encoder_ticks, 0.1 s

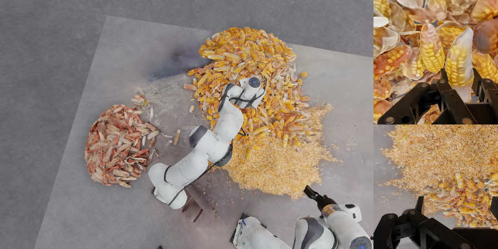R joints -2 -62 -7 -160 -3 125 -8, 348 -352 383, 45 0 -89, -1 100 0, 88. L joints -22 46 14 -82 -14 131 -91, 736 157 83, 10 -3 -99, -99 6 -10, 34. Camera 136 268 1374, 19 11 -98, 50 -87 0
2020,1344,1966,224,2015,3474,1961,88,1797,2571,2210,1120,1884,3538,1013,34

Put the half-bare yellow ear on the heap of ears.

2020,1344,1966,224,2015,3474,1961,88,1791,2577,2217,1124,1888,3549,991,0
